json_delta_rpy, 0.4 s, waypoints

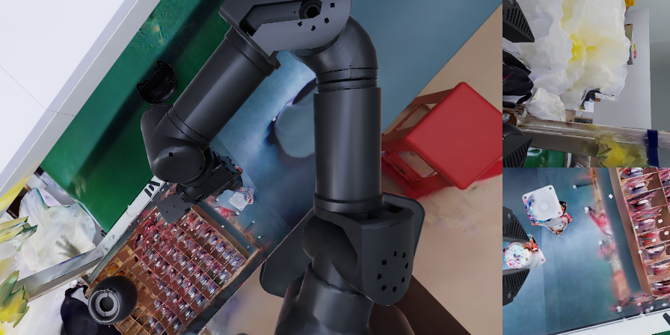R 260 -262 120, 0 3 -100, 77 -64 -1, 34. L 481 349 240, 94 -23 -25, -24 -97 -2, 108. Camera 94 -336 853, 16 6 -99, -96 -24 -17

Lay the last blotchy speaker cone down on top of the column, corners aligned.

{"right": {"position": {"x": -31.6, "y": 42.6, "z": 30.1}, "rotation": {"roll": -1.7, "pitch": 0.3, "yaw": -8.6}, "grip": 0.00}}
